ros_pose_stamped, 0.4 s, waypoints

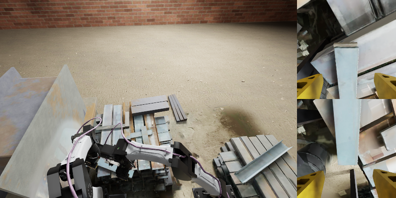R 140 164 74, -1 2 -100, 93 -35 -2, 62. L 208 331 65, 0 0 -100, 93 -37 0, 64. Camera -110 63 858, 70 -4 -71, -7 -100 -1
right_pose: {position: {x: 0.1395, y: 0.1636, z: 0.0743}, orientation: {x: -0.823, y: -0.568, z: 0.000, w: 0.009}}
right_gripper: {position: 0.0620}
left_pose: {position: {x: 0.2084, y: 0.3309, z: 0.0648}, orientation: {x: 0.828, y: 0.560, z: -0.001, w: 0.002}}
left_gripper: {position: 0.0635}

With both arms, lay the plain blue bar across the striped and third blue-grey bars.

right_pose: {position: {x: 0.1369, y: 0.1611, z: 0.0694}, orientation: {x: -0.823, y: -0.568, z: 0.006, w: -0.001}}
right_gripper: {position: 0.0623}
left_pose: {position: {x: 0.2046, y: 0.3319, z: 0.0682}, orientation: {x: 0.826, y: 0.563, z: -0.001, w: 0.002}}
left_gripper: {position: 0.0638}
